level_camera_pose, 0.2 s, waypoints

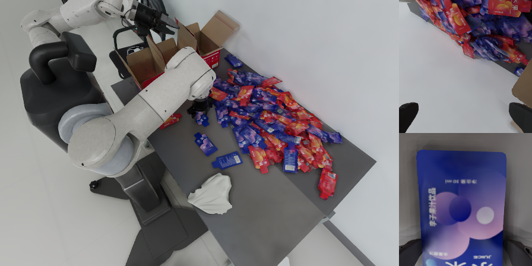R 4 824 641, -1 100 0, 81 1 59, 72. L -111 462 838, 87 49 4, -40 65 65, 82. Camera 837, 0 83 55, 100 0 0
R501706410499600500581501559072 L472616460587549504460565565082

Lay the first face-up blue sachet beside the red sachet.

R501706410499600500581501559055
